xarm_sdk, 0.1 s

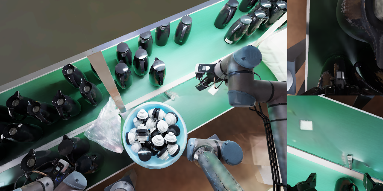R 377 -320 313, 21 2 -98, -41 91 -6, 87. L 222 457 153, 8 -34 -94, 97 22 0, 19. Camera 191 90 1016, 31 -13 -94, -39 -92 0
right.set_servo_cartesian([376.8, -320.2, 313.1, -176.2, 11.4, -155.0])
right.set_gripper_position(847)
left.set_servo_cartesian([222.1, 457.3, 153.3, -179.8, 20.4, 103.0])
left.set_gripper_position(183)

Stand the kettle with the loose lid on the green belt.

right.set_servo_cartesian([377.0, -320.3, 313.4, -176.2, 11.4, -155.1])
right.set_gripper_position(850)
left.set_servo_cartesian([222.9, 456.6, 157.1, -179.8, 20.3, 102.9])
left.set_gripper_position(3)
